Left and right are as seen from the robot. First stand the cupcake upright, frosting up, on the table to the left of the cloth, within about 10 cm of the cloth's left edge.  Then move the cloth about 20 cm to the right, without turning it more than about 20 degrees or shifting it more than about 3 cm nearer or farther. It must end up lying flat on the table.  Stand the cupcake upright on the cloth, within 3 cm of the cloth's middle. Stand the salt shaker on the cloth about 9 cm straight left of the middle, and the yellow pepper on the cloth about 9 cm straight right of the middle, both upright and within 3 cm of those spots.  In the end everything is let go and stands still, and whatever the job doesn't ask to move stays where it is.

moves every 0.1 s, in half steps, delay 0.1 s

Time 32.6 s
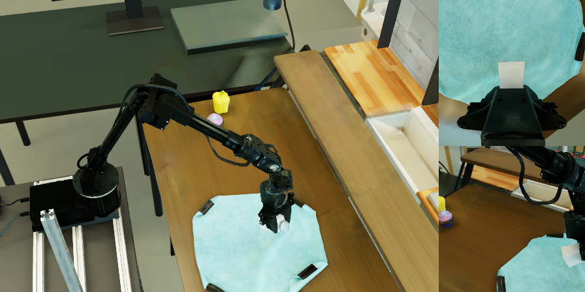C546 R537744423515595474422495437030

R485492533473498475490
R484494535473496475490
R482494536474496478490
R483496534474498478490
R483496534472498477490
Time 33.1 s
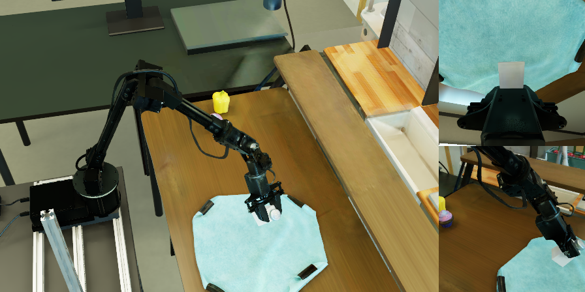C546 R534743428534580450419498441030

R482498536472496477490
R480498535471498478490
R478502534472498481490
R479504536472498481490
R474512536471498483490
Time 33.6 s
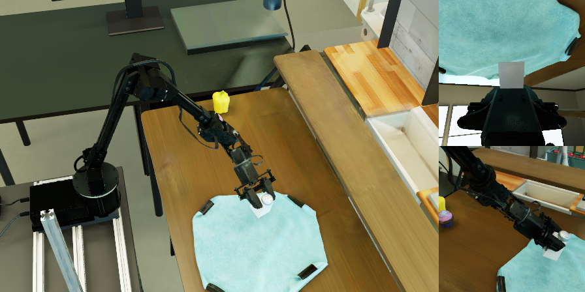C546 R531740435548555432417502444030

R474514536469498482490
R474520533471498483490
R478526529476498486490
R483524525480498491490
R489524515488496497490
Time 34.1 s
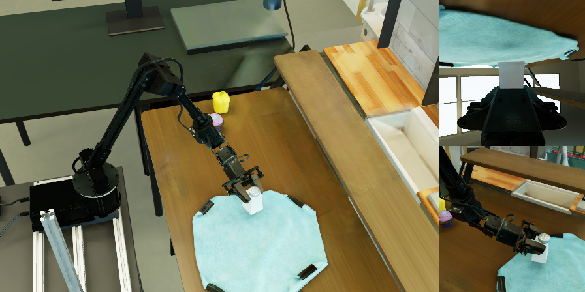C546 R525744441552531421416502446030

R496522507
R498518503
R499518502
R497518501
R499514502
